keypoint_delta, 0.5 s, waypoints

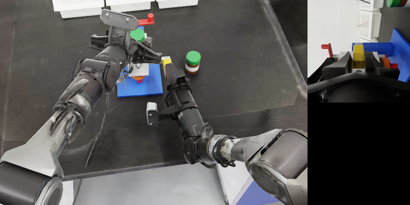R 40 693 525, -31 1 95, 0 100 -1, 19. L -44 621 570, 30 46 83, -94 0 34, 53. Camera 819, 0 85 53, 100 0 0

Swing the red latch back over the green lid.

R500500500500504500500495500 L513454509495485509504486507
